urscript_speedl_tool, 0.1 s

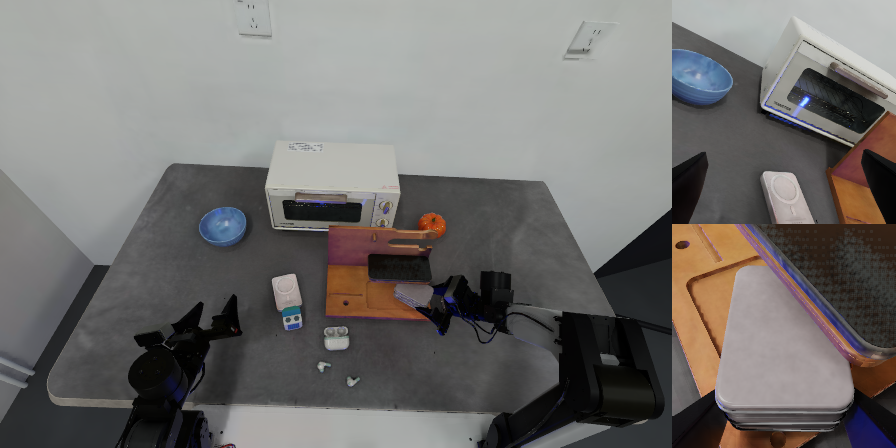R 253 775 393, -69 58 44, 53 -1 85, 59. L -224 626 302, 16 16 97, 87 -50 -6, 88. Camera 812, 2 77 64, 100 -3 0

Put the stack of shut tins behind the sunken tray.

speedl(in_tool([0.031, 0.077, 0.030, 0.00, 0.00, 0.00]), a=5) # right
rq_move(201) # right
speedl(in_tool([0.000, 0.000, 0.000, 0.00, 0.00, 0.00]), a=5) # left
rq_move(0) # left
